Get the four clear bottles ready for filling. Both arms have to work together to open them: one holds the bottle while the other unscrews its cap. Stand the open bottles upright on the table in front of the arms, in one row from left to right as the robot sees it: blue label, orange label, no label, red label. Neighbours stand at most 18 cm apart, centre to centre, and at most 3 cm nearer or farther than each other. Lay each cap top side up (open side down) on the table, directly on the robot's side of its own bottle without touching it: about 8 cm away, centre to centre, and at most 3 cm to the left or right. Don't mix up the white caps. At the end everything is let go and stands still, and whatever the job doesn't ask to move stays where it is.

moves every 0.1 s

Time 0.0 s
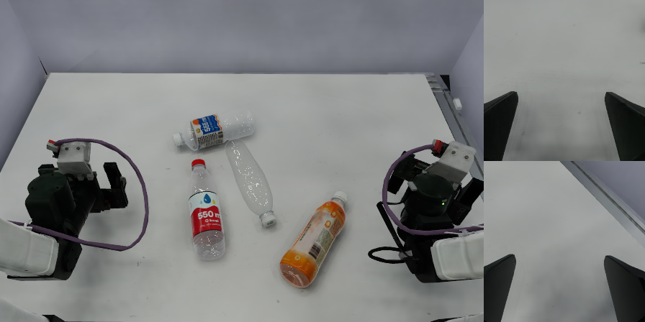C551 R595655365551517584585501448092 L424662368497529596600497504092

R497499504499499503465 L507501504496500498500
R493497508499498505465 L513503507492501497500
R489494513498497509474 L522503511487501495500
R485486519500497511500 L525496516486500494500
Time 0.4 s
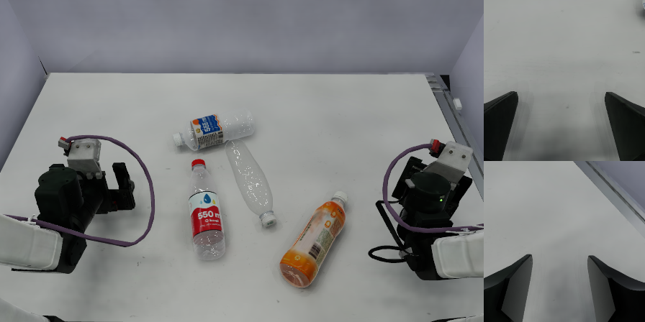C551 R594657364550522584586500449057 L427665368500537593600496501092

R482481522500497514500 L528493516484499493500
R479482520498496516500 L530497511481498493500
R476484516495496518500 L532500505477497493500
R473483513494495519500 L534500500475497493500
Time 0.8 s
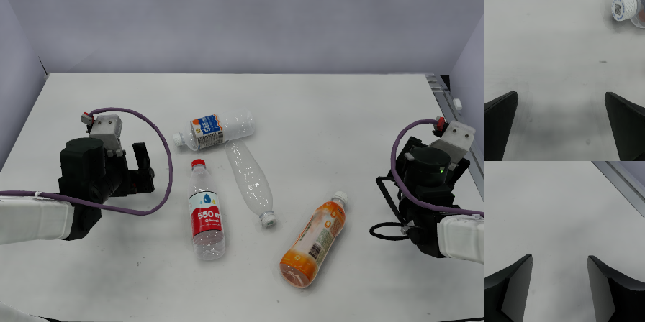C551 R590652371545529585586511451057 L438663374506549587599490499092

R472481509493496520500 L535498495474496494500
R472481505492496520500 L535499491472495495500
R471479502492496520500 L534500485471494497500
R471478499491496520500 L533498481470494498500
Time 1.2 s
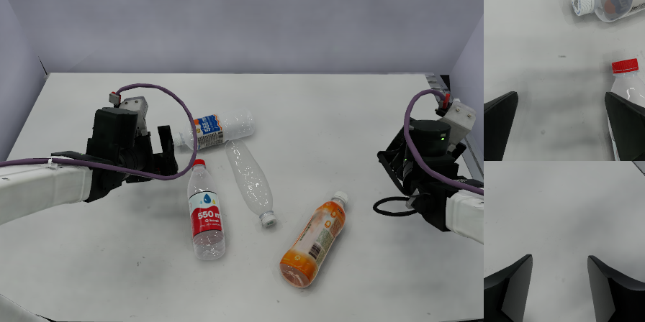C551 R582646374534543583585524453057 L453659375510568572599483502092

R470476496491497520500 L532496475470494499500
R470473494491497521500 L532494471470494501500
R477479494493498516500 L519498475476494502500
R477478492493498516500 L518498471476494503500
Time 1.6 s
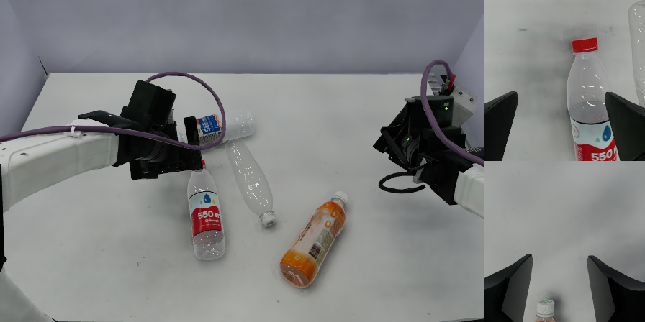C551 R575640373524555580581534453057 L466656370511583555598483507092

R476476490493498516500 L517498467474494505500
R479476492495499514500 L514496473479494504500
R477471492495499515500 L519493470478495505500
R477473489494499515500 L517495464477495506500
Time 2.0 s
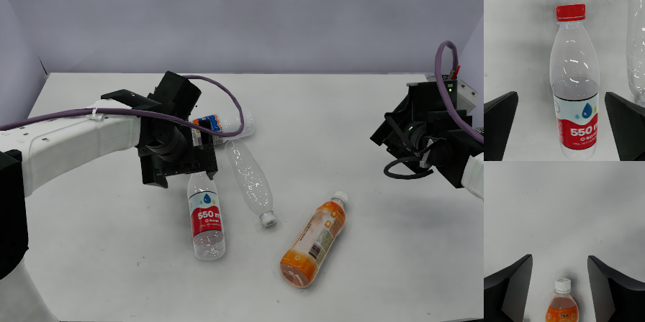C551 R570635371516563576577540451057 L472655364507592538598488513092

R480475490495499513500 L514495469480496505500
R481476491495499512500 L512496469481496505500
R483481490495499511500 L508498468481496505500
R484481491495500510500 L509496472482496505500
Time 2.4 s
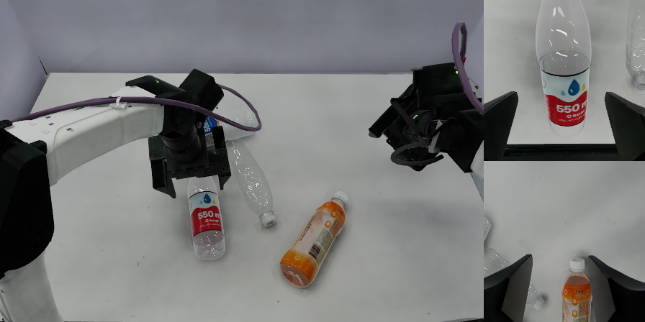C551 R566630369508568573573546449057 L477655357502597523599494516092

R486483494496500508500 L507496477486497504500
R487485495497500507500 L505497478487497503500
R489487496497500506500 L503496480489497503500
R490487497498500506500 L503495484490497502500
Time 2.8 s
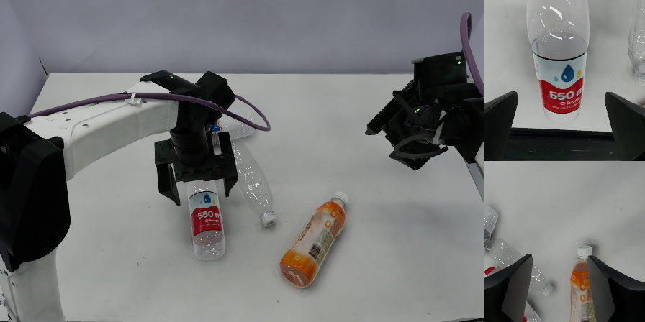C551 R563627367504571570570548447057 L480655353500599514598498518092

R491486499499500505500 L504496485491498502500
R491486499499500505500 L504496484491498502500
R491486499499499505500 L504496484491498503500
R492486500500499504500 L504496487492499502500
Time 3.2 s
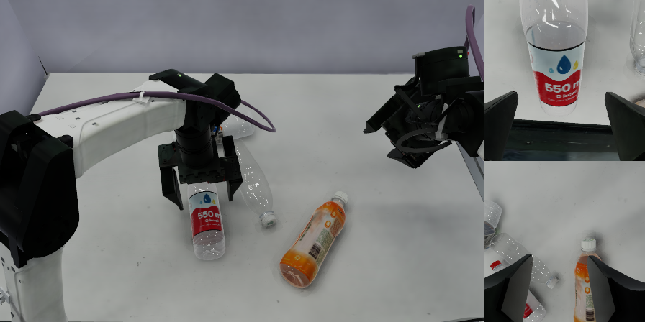C551 R562626366502573568569549446057 L481655351499600509598500519092

R493488501501500503500 L502496489493499502500
R495490501 L500496492495499502500
R496490502 L498495493496499502500
R497490503 L498495494497499501500
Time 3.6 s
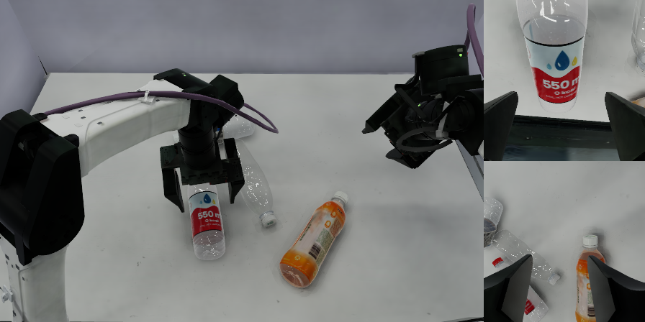C551 R561625365501574567568549446057 L482655350498600506598501519092

R497490503 L499495495497499501500
R497490503 L499495495497499501500
R497490503 L499495495497499501500
R497490503 L499495495497499501500
R497490503 L499495495
R497490503 L499495496
R499493503 L499496496
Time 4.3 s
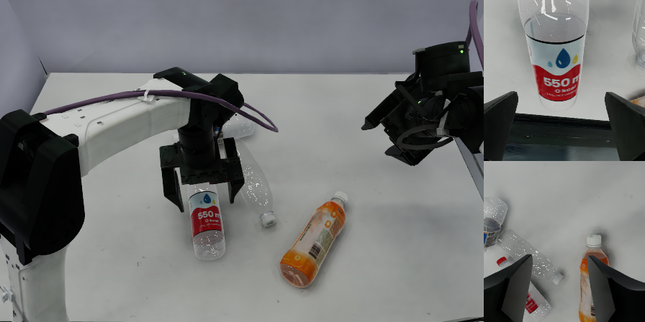C551 R560623366500573569568551446057 L482655349497600505598502519092

R500497502 L499497496
L499498496
L499498497
L499498497
L499498497
L499498497
L499498497
L499498497
L499498497
L499498497
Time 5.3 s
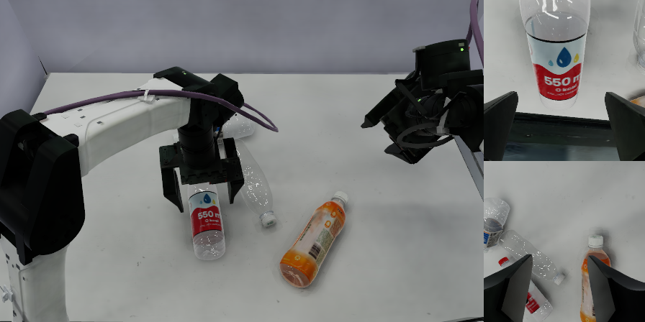C551 R560623366500572569567551447057 L482655349497600504598502520092

L499498497
L499498498
hold
hold
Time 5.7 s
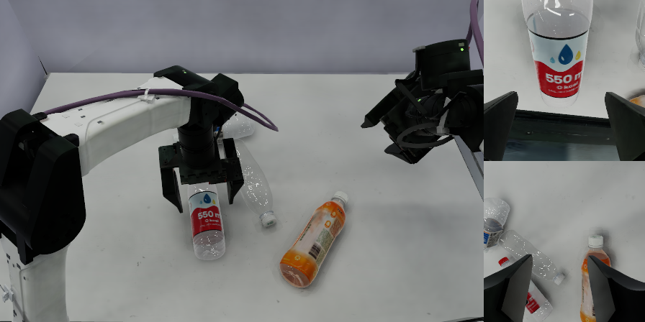C551 R560623366500572569567551447057 L481654349496600503598503520092

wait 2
L499507501
L498514503500502500500
L497526504
L496536503
L497536502
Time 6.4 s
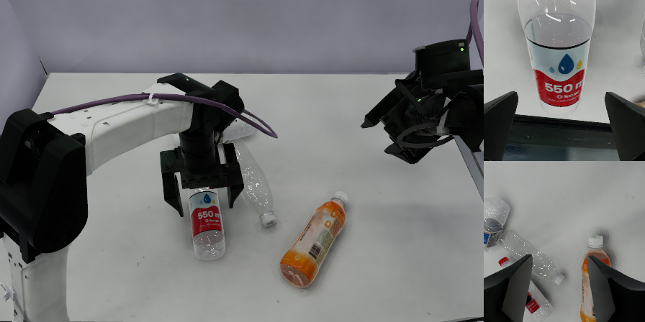C551 R560623366500572569567551447057 L481659348496600502598504520092

L498533504
L499527506502502499500
L498524505502502499500
L497523504
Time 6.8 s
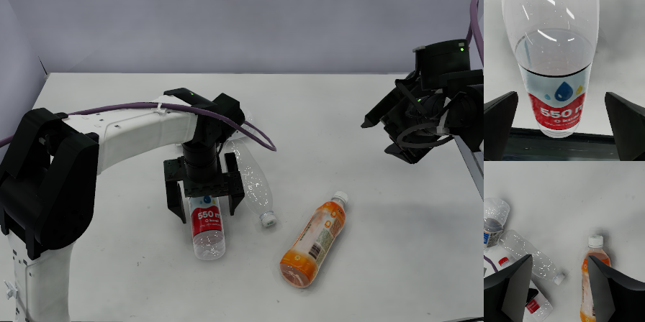C551 R560623366500572569567551447057 L482666349496600503598503519092

L496520503
L496519502
L495517502
L495517501
